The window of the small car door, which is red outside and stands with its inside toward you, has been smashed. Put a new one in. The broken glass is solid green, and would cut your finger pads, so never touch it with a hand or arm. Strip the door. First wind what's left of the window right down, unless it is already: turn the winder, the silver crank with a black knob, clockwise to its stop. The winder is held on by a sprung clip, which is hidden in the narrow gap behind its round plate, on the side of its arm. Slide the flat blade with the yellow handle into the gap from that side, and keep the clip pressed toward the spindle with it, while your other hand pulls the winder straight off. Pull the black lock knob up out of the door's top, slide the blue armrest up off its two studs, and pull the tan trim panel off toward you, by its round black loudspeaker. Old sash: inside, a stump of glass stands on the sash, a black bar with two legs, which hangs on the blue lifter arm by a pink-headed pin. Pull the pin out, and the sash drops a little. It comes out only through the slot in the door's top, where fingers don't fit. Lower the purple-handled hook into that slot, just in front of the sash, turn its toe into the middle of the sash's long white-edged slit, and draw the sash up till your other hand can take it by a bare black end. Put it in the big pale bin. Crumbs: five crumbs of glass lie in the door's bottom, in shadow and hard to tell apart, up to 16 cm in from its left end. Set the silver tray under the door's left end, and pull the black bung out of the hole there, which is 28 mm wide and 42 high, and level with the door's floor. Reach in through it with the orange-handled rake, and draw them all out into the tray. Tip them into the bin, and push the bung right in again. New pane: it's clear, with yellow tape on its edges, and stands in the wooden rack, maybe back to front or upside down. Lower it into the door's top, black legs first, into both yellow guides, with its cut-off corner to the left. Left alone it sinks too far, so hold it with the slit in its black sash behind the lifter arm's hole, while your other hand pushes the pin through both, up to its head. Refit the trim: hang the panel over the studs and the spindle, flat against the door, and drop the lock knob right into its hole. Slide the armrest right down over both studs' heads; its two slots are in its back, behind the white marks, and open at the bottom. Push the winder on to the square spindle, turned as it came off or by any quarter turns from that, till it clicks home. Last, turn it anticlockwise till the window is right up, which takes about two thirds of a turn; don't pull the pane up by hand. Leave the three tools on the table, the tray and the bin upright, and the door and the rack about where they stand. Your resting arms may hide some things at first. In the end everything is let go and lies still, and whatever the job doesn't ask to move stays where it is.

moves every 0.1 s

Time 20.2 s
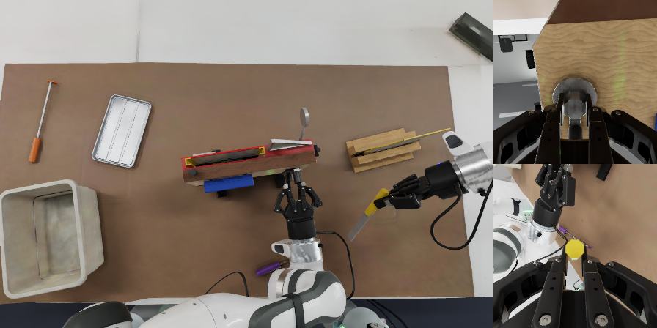C582 R581654249438571466551569552018e607575158 L534675268486501599401495486027e447605182

R458449518534453512490
R458449518533453513490
R459449518532452513490
R459450520531451514490
R459452522529449514490
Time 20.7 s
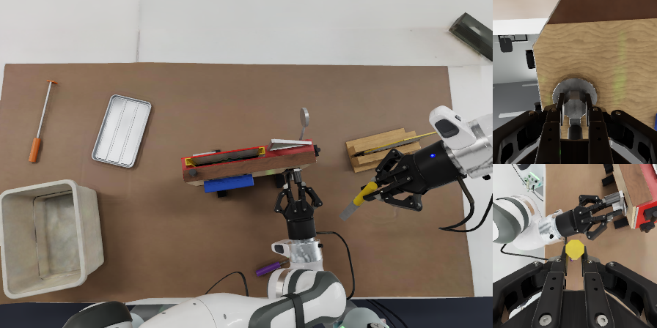C582 R564635254447577465497540592018e604575160 L534675268486501599401495486027e447605182

R458454525527448514490
R458456527526448514490
R457457529525448514490
R460462529523452513490
R463467528521455511490
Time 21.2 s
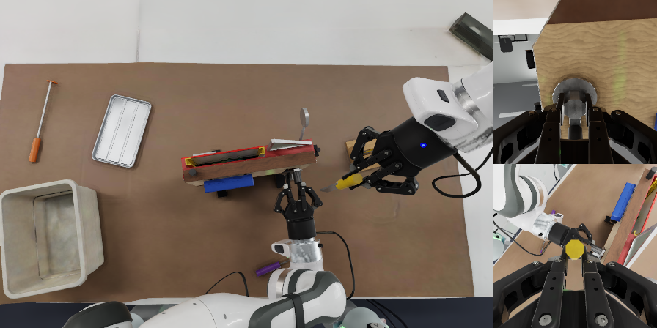C582 R550619259456582463442506582018e601578169 L534675268486501599401495486027e447605182

R472487526515466509490
R478504523510475507490
R486519520505485504490
R492526516502491503490
R494519512502495502490
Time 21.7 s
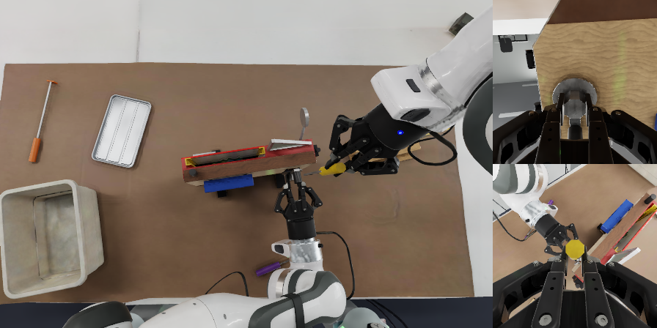C582 R542620265461584461421492561018e599584180 L534675268486501599401495486027e447605182

R496511509502496502490
R497505505502497501490
R497503503502497501490
R497502503502498501490
R497502503501498501490
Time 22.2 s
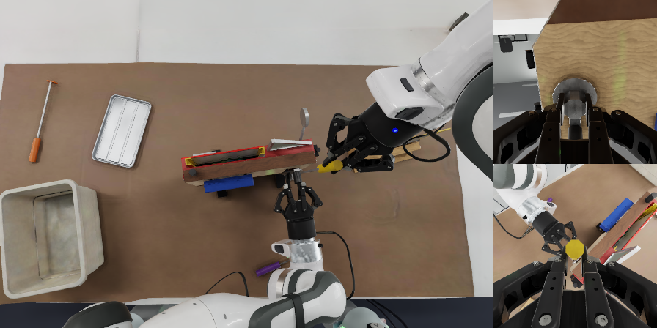C582 R541621266461584461421491560018e598584181 L534675268486501599401495486027e447605182

R497502503
R498502502
R499502503
R499502503
R500501502
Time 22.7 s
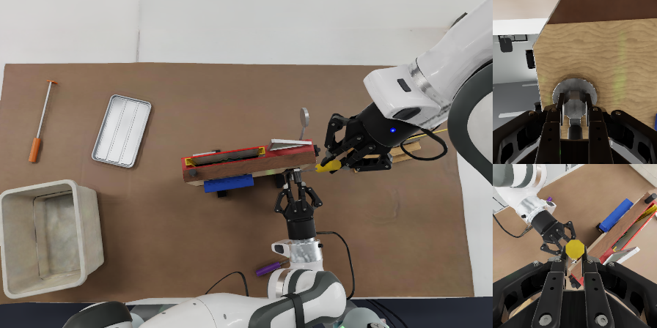C582 R541622267462584461420490559018e598584181 L534675268486501599401495486027e447605182

hold
hold
R500498501
hold
hold
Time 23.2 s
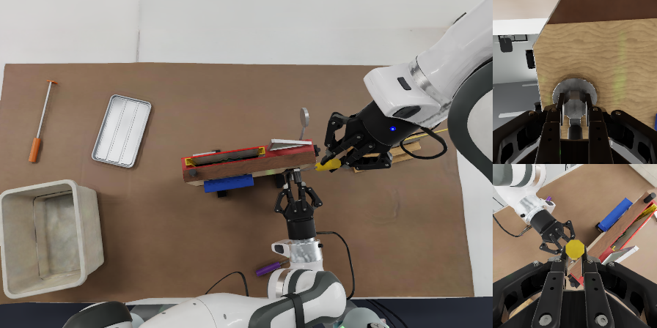C582 R541622267461584462420490559018e598585182 L534675268486501599401495486027e447605182

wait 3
R497500499500500499490
R494500500501500497490
R491501501501500496490
R489501502501500495490
R488501503501501495490
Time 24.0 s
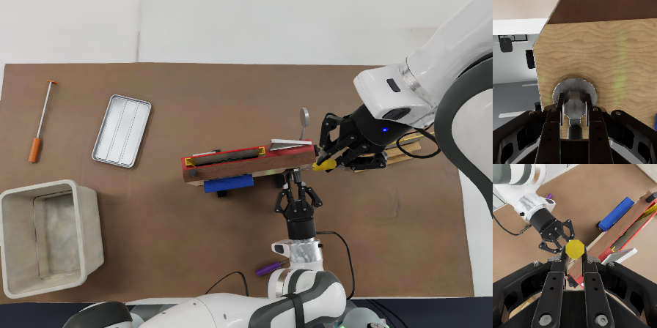C582 R539622267464585462419491557018e597585182 L534675268486501599401495486027e447605182

R488500504501501495490
R490501505502502495490
R492503505503502495490
R494505504504502495490
R495506504505503496490
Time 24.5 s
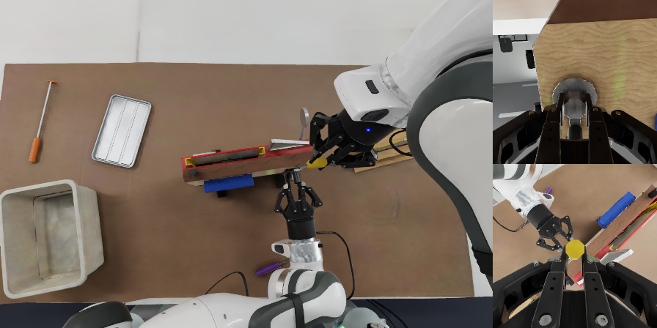C582 R536623268470589465418495557018e595586184 L534675268486501599401495486027e447605182

R496507503504503496490
R497509502504503497490
R498510500503503498490
R499512499503503498490
R500512498503503498490
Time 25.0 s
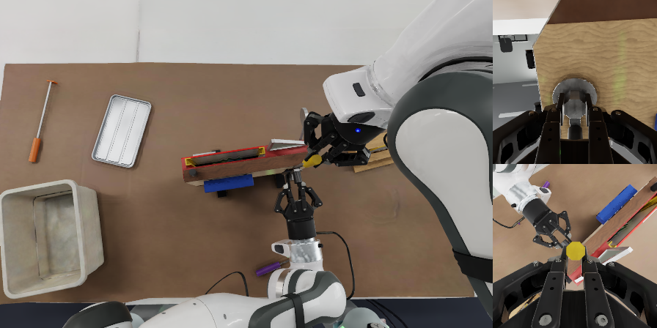C582 R534626270473591468418496557018e594586183 L534675268486501599401495486027e447605182

R500512496504502498490
R501511495504502498490
R501511494504502498490
R502511494504502498490
R502511494504502498490
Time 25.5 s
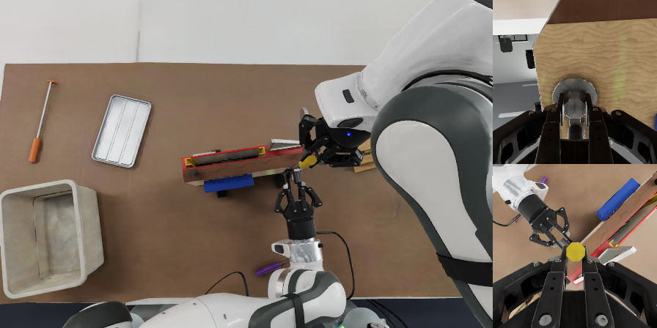C582 R533630270474592470418496558018e594585182 L534675268486501599401495486027e447605182

R503512494504502498490
R503512495504501498490
R504509495504501498490
R504505495504501499490
R505503495502501500490
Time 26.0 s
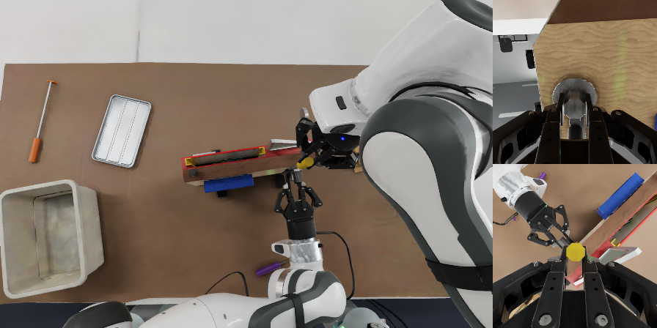C582 R533633270475592471419496558018e594584180 L534675268486501599401495486027e447605182

R507503495500501502490
R508503496498500503490
R510503496497500504490
R509503496497500504490
R509503496497501503490
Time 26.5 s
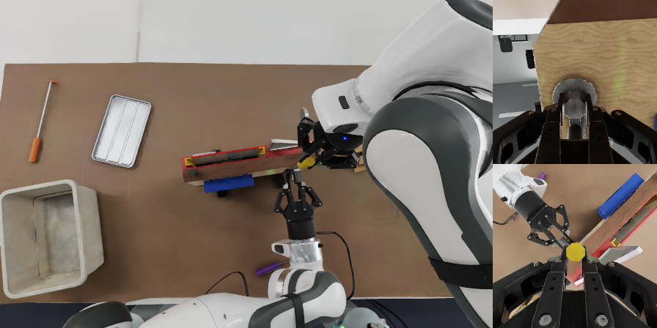C582 R534633270474592471419495558018e594584180 L534675268486501599401495486027e447605182

R508503495498501503490
R506503495498500502490
R506502494498500502490
R505502494498500502490
R505502494498501502490
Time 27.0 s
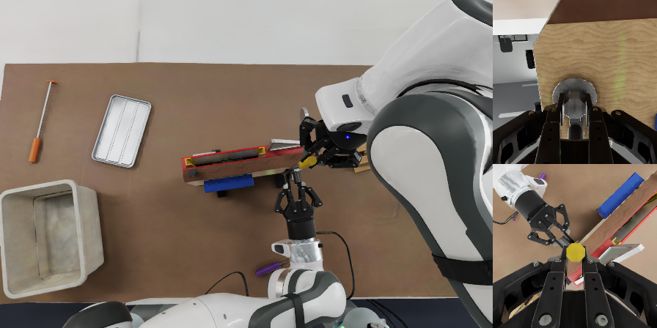C582 R534634270473592470419495558018e595584180 L534675268486501599401495486027e447605182

R504502494
R503502493
R501500493
R500498494
R500498496
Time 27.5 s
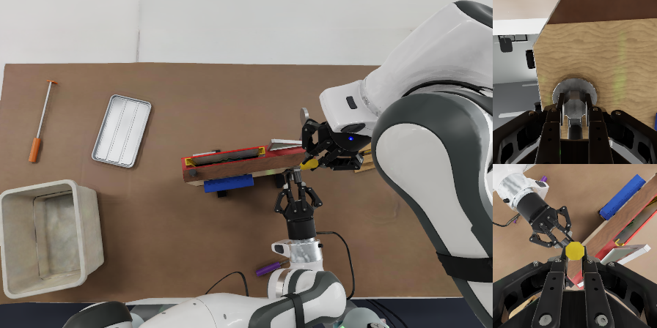C582 R535634269472591469419495559018e595584179 L534675268486501599401495486027e447605182

R500498498
hold
hold
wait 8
R499499500
R498499500
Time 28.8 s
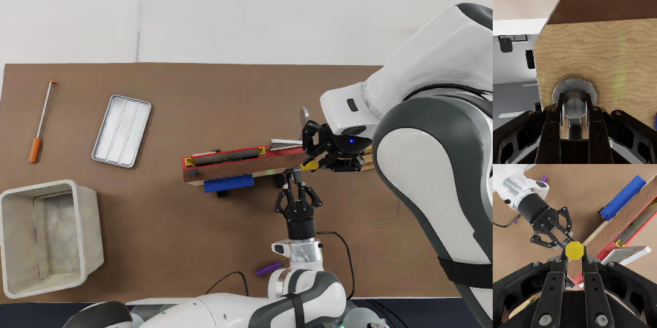C582 R535634269472591469419495559018e595583178 L534675268486501599401495486027e447605182

R498500499
R498500499
R498501499
R498501499
R498501500
R498503500
R498505500
R498507500
R498509500
R498510500
R498512500
R498514500
R498516500
R498516501
R498515501
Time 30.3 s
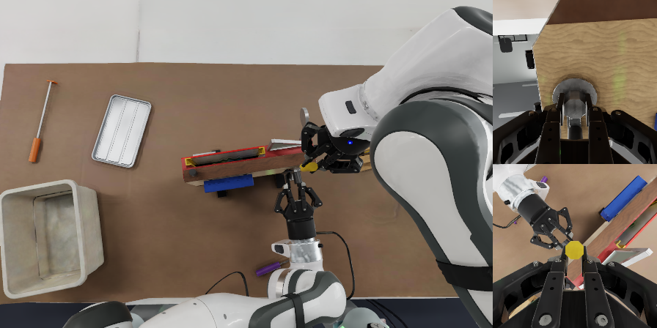C582 R535635268472591469419495559018e595583177 L534675268486501599401495486027e447605182

R498512502
R498510502
R499510502
R499510502
R499508502
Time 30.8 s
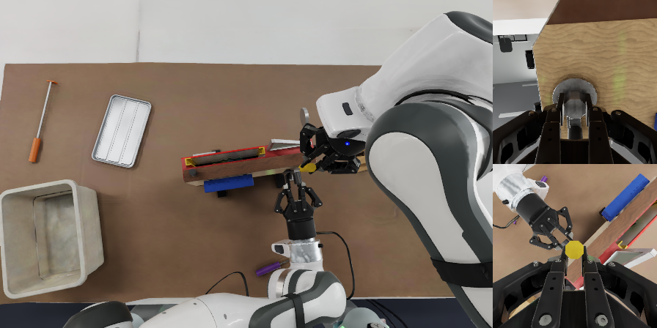C582 R535637268472591469419495559018e595583177 L534675268486501599401495486027e447605182

R499505502
R499503502 L500499502
R499502502 L500499503
R500502502 L500499503
R500502502 L500500504
R500502502 L500500504
R500502502 L500500504
R500502502 L500500504
R500502502 L500500504
R500502502 L500500504
R500502502 L500500504
R500502501 L500500501
R500502500 L500500499
R500502499 L500500497
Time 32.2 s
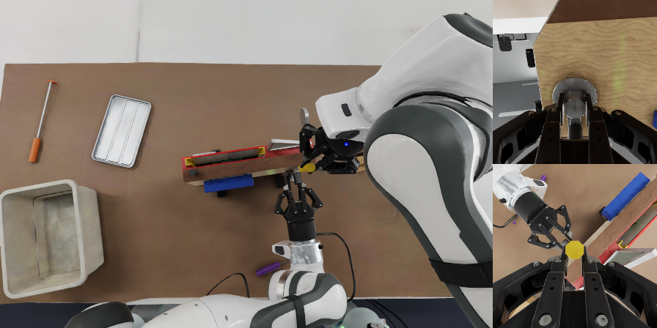C582 R535637268472591469420495559018e595582177 L534674267486500599401494486027e448605182

R500502498 L501500495
R500502497 L501499493
R501502496 L501499491
R501500497 L501500489
R501498497 L501500488
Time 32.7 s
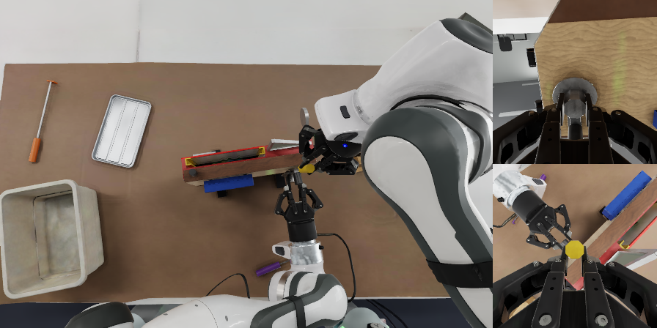C582 R535638268472591470420495559018e595582176 L535674267486500599401495486027e448605181

R501497497 L501500487500500498490
R501497497 L501500487501500496490
R501497497 L501500486501500497490
R501497497 L501500486
R501497498 L501500485500500501490
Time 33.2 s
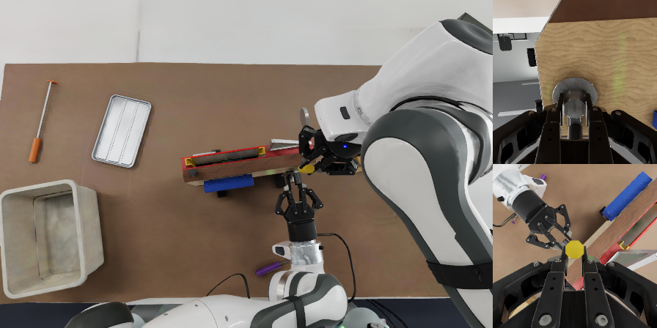C582 R535638267472591470419495559018e595582176 L535674267486500599401495486027e448605181

R501497498 L501500485500500503490
R501497498 L501500485500500504490
R501497498 L501500484499500506490
R501495498 L501500484500500503490
R501493498 L501500484500500500490
R501491498 L501500484
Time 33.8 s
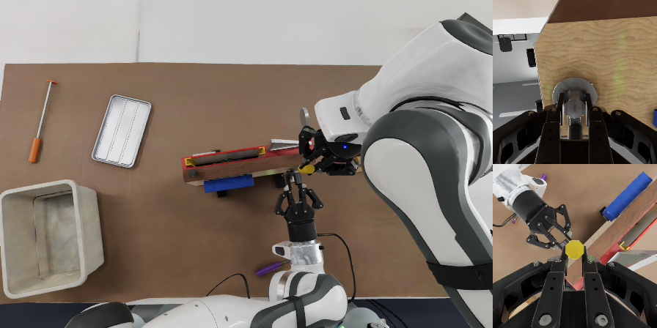C582 R535638267472591470419495559018e595582176 L535674267486500599401494486027e448605181

R501489498 L501500484
R501487498 L501500484
R502485498 L501500484
R501486499 L501500485
R501487500 L500503488
R501490502 L498509494
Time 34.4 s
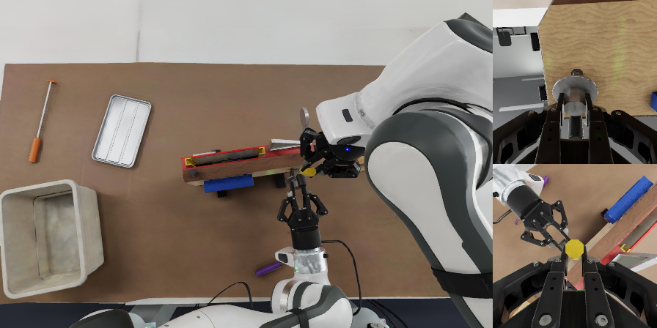C582 R535637266473591469419495558018e595581175 L536668262486497599401495486027e448604179

R500491504 L495520500496500501490
R500492506 L494529503495499501490
R500493506 L496529505495500501490
R500493506 L500523504496500500490
R499496505 L503515504497500499490
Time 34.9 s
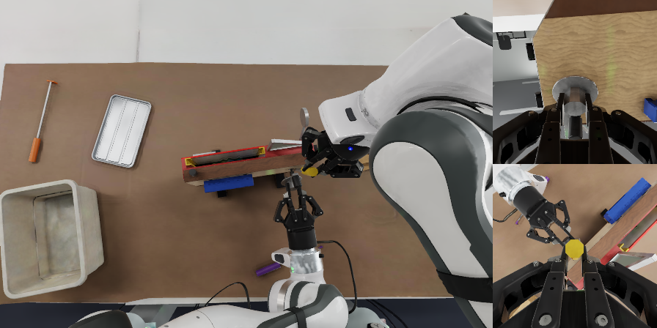C582 R535635266473591470419495558018e595581175 L534673262486499599401493486027e448603179

R499499505 L504507502
R498501504 L505501502
R497503503 L504499502
R497502502 L504499502
R497501502 L503500501
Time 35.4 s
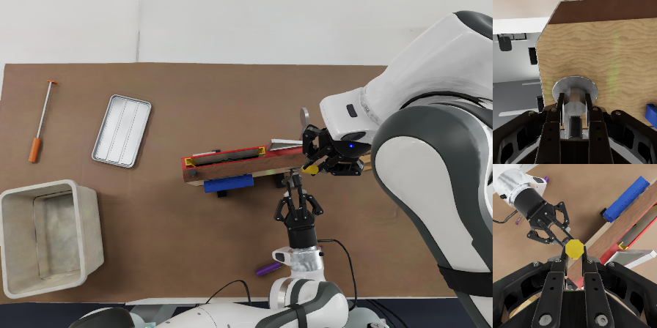C582 R536635267472591469419495559018e595582176 L535674263486500599401494486027e448604180

R498500501
R498499500
hold
hold
hold
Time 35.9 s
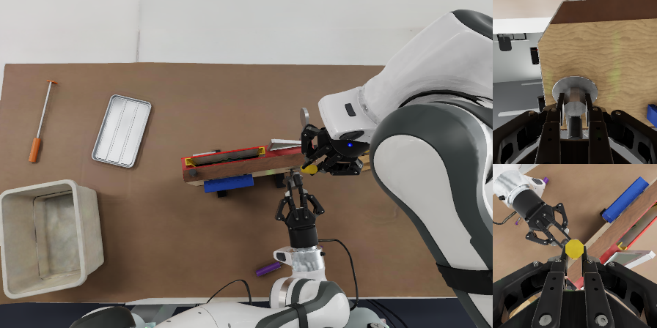C582 R535635267472591469419495559018e595582177 L535674263486500599401495486027e449605180

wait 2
R500494499 L500500492
R500488499 L501500485
R501483498 L502500479
R501479497 L502500475499500502490
R503471496 L503500474498501502490
R504465495 L504499474496502503490
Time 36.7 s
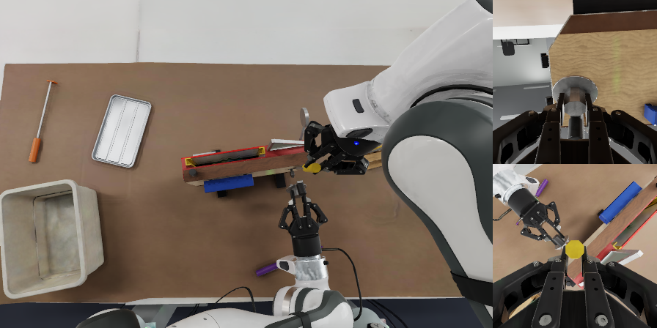C582 R535628267472591470419494559018e595582177 L538677256487504599401495487027e450604179

R506460493497502500490 L513505467487505506490
R508459493496504500490 L521511458479509508490
R517481491490517498490 L533517446469514510490
R525504488485530496490 L539518440464517510490
R532528484480541495490 L543519436461519510490
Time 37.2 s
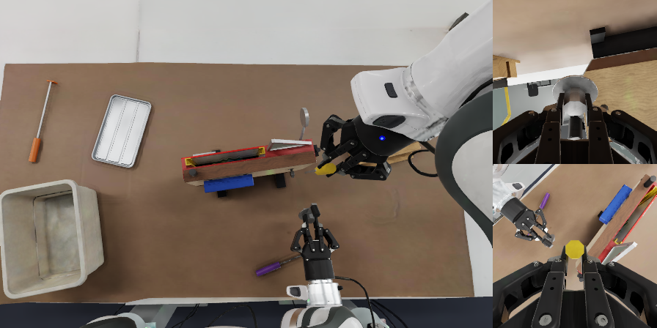C582 R539618265469589468432502573018e597582176 L551687237498539592401484504027e448602177

R539542477477547494490 L545521436460521510490
R542549471476551493490 L546525436460523509490
R542550466477553492490 L547529436460524507490
R542550463476553492490 L548533437461525506490
R541550461476553492490 L549536438462524505490
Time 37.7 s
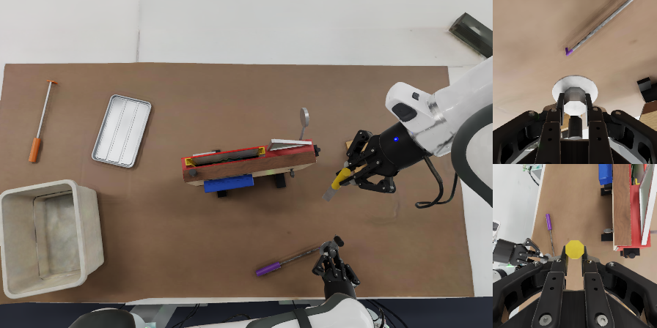C582 R553635260456583465490534593018e602577167 L568696211514580558410487541027e446603181

R540550461474553492490 L542534449468520504490
R540550462473552492490 L536530459474517502490
R539550464471551493490 L526526472482512501490
R538549467470550494490 L518523480488508500490
R537549472468549494490 L511520488493505500490
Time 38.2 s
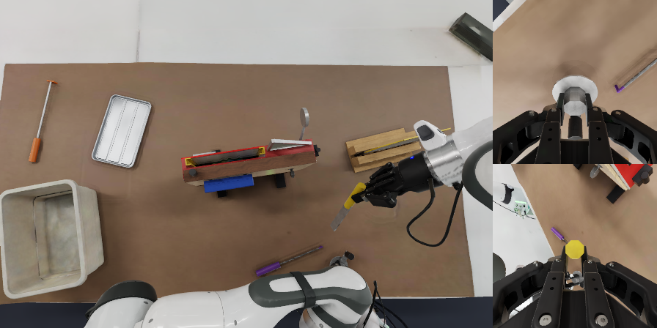C582 R569653252443576468550563560018e605574157 L578707199519593532418498557027e450614188

R536549477467548494490 L507518491496504500490
R535550484465546494490 L505512494498503500490
R534550490463545495490 L505509495
R534552496461543496490 L505506497
R535554501459541496490 L505506499502503499490
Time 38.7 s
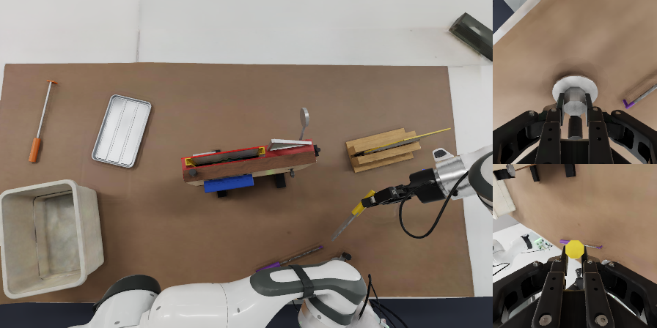C582 R582671248432567471572568490018e608575161 L578713197519594528418500557027e451618190

R536557504457539497490 L505504499502503499490
R535557505456538497490 L505502499502503499490
R535556507455537497490 L505500499502502499524
R536553508455536497490 L505499499502502499524
R534549508456535498490 L505499499502502499524
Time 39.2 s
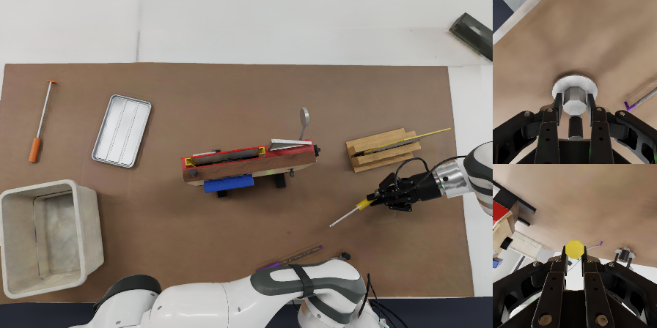C582 R596692250422557473553538424018e616583177 L578714197519594528418500558041e451618189

R533545507458533499490 L505499499502502499518
R526537504466526500490 L504500500502502499500
R521529503473520501490 L502500501
R513522501482512501490 L501499502
R507518501489508501490 L500498503
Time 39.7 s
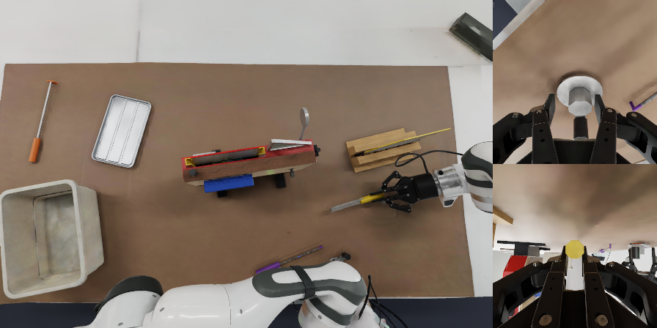C582 R605707252416549478527503404018e622592189 L579714197521594528419500559052e452618189

R503516500494504501490 L499498503
R501516499497502501490 L499498502
R501514499 L499499501
R502512499
R502511499
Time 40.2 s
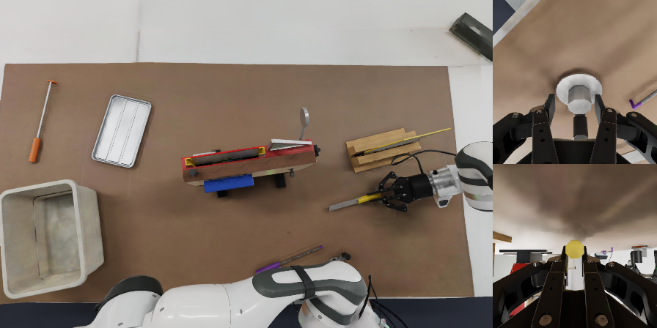C582 R605712252415548477525499403018e623595192 L579714197521594529419500559052e452618189

R502510500
R501508500
R501506500
R501504499501500501529
R501503499501500501529
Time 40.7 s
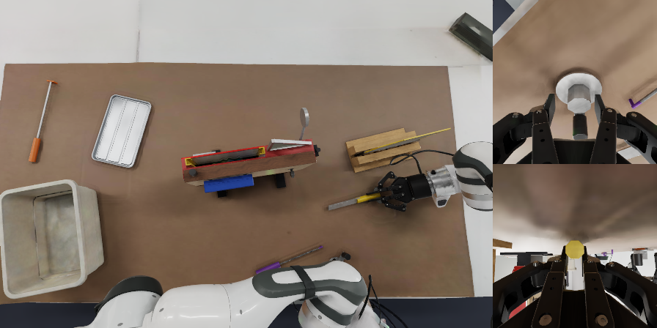C582 R605713252415548477525499403023e623596193 L579713197521593529419500559052e452618189

R501503499501500500529
R501502499501500500520
R501502498501500500506
R501502498
R500502498
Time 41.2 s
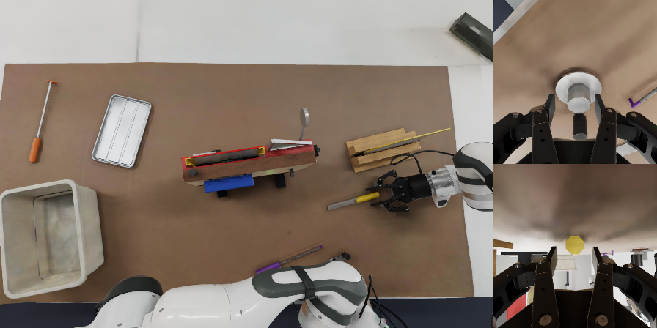C582 R606714252415548478525499403047e623596193 L579713197521593529419500559052e452618189

R500502498
R499501499
hold
hold
hold
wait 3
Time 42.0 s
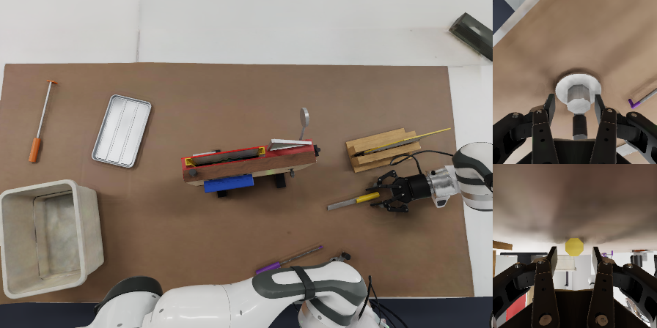C582 R606714252415548478525499403047e623596193 L579714197521593529420500559052e452617189

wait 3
R501486500 L500487500
R501473500 L500474500
R502461501 L492458505504497500492
R502452500 L483447508507495500492
R501460498 L460445519516488500492
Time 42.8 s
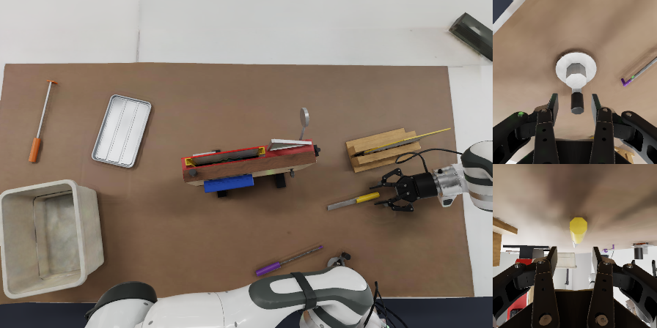C582 R606707253415548479524502403047e622593191 L579703200523591534419499558044e449612186

R501472496 L440448527523482499500
R500485494 L425451533529477498500
R499493492497499500500 L418452539534476497500
R499495492497499500500 L417452541536476496500
R500495493497499500500 L418450542537476495500
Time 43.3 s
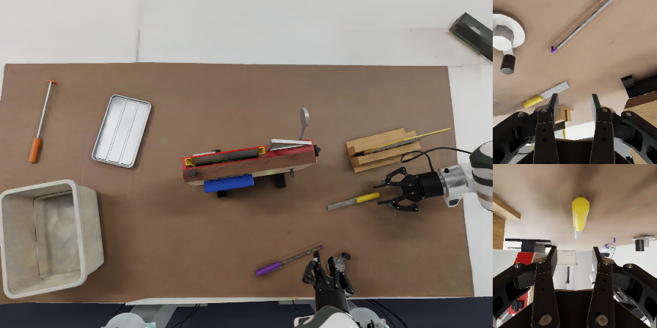C582 R606703253414548480524502403047e622591188 L555686212512573567406485532044e438593174

R501495494 L421449541537478494500
R501495495 L423448539537479493500
R502496496 L425450538538482491500
R502497498 L426452537538483490500
R501498499 L426457536538486489500
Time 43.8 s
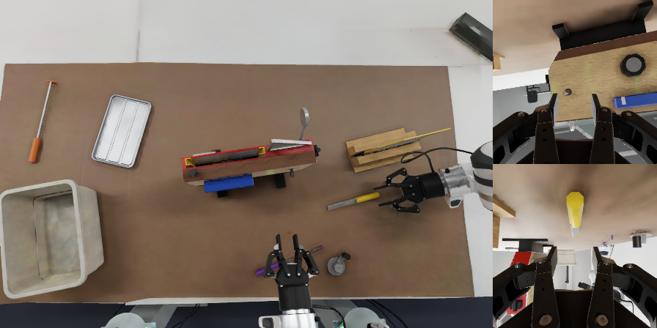C582 R606702252415548478525500403047e622590188 L526670229494535594401486499044e429582159

L427461535537488489500
L427465535531491490500
L428467534525494492500
L428466535517497495500
L427462535512498496500
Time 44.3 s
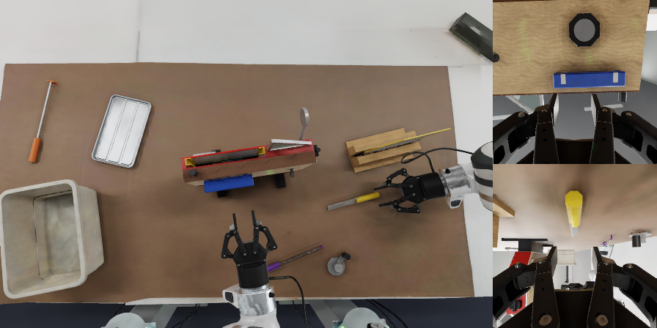C582 R606701252415548478525500403047e622590187 L497661244484505599401497484044e423578151

L430463534508500498500
L432463531505502498500
L444468523504503499500
L455474517503503499500
L476482507503503499500
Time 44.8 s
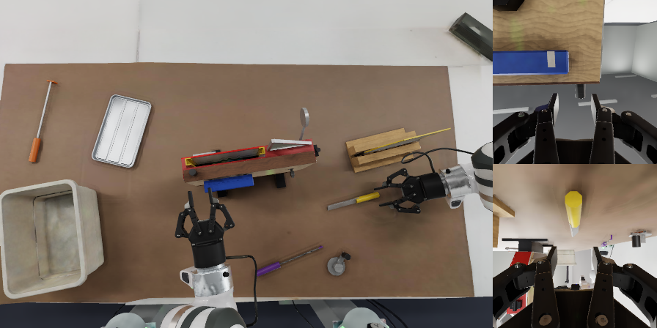C582 R606701252415548478525500403047e622590187 L474652256483502598402498483044e413575134

L493489501503503499500
L504494498503502499500
L508497498502502499500
L509497498502502499500
L509497499502502498500
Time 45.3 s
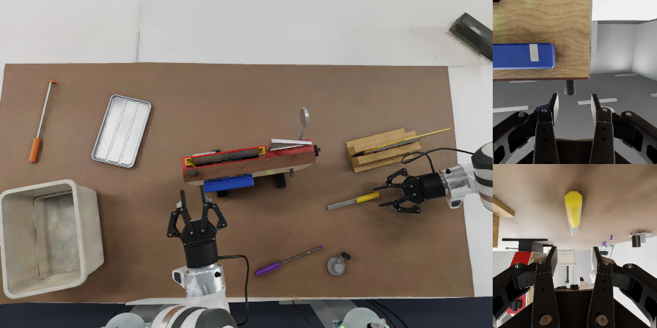C582 R606701252415548478525500403047e622590187 L470650257483501599401499483044e411575130

L509497498502502499500
L508498499
L505498499
L503499500
L501499501
